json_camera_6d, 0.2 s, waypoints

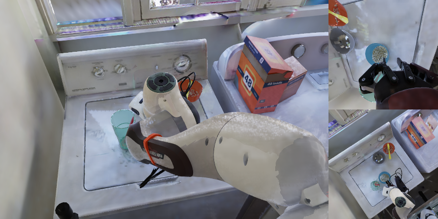R -25 101 880, -4 48 88, 17 87 -47, 46. Camera 804, 0 -68 -73
{"arm": {"position": [-0.025, 0.101, 0.880], "rotation": [0.984, -0.129, 0.120, 0.171, 0.868, -0.467], "gripper": 0.046}}

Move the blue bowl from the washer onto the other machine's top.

{"arm": {"position": [-0.027, 0.109, 0.904], "rotation": [0.985, -0.127, 0.119, 0.168, 0.868, -0.467], "gripper": 0.046}}
